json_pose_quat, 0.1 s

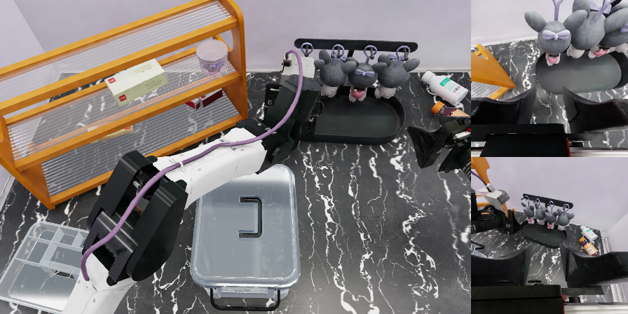R 413 -285 198, 94 34 -2, 34 -94 -1, 57. L 540 -67 78, 88 -17 -44, -19 -98 2, 56. Camera 4 0 705, 56 7 -83, 4 -100 -6
{"right": {"position": [0.413, -0.285, 0.198], "rotation": [0.122, -0.704, -0.120, -0.689], "gripper": 0.057}, "left": {"position": [0.540, -0.067, 0.078], "rotation": [0.057, 0.845, -0.074, 0.526], "gripper": 0.056}}

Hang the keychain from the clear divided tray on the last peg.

{"left": {"position": [0.510, -0.073, 0.152], "rotation": [0.074, 0.828, -0.059, 0.552], "gripper": 0.057}}
